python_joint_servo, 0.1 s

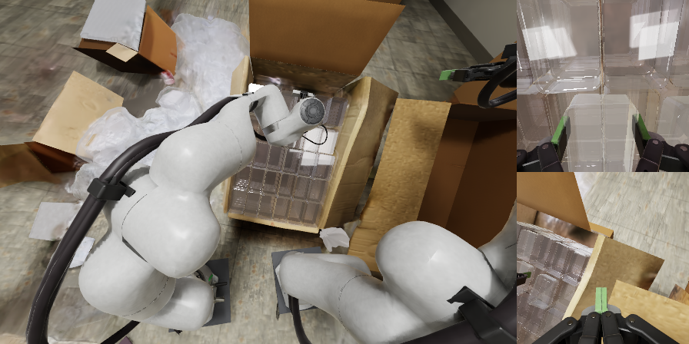R joints -7 -12 -42 -95 37 109 -66, 467 -600 809, 74 17 -65, 22 -98 0, 0. L joints -17 19 -27 -104 43 145 -54, 579 -250 485, 54 -14 -83, -26 -96 -1, 73. Camera 74 -2 1110, 42 -10 -90, -12 -99 6
right.servo_j([-0.125, -0.204, -0.729, -1.658, 0.652, 1.895, -1.153])
right.gripper.move(0.000)
left.servo_j([-0.297, 0.328, -0.467, -1.815, 0.754, 2.538, -0.942])
left.gripper.move(0.073)

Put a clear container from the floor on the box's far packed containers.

left.servo_j([-0.301, 0.341, -0.461, -1.809, 0.759, 2.562, -0.948])
left.gripper.move(0.034)
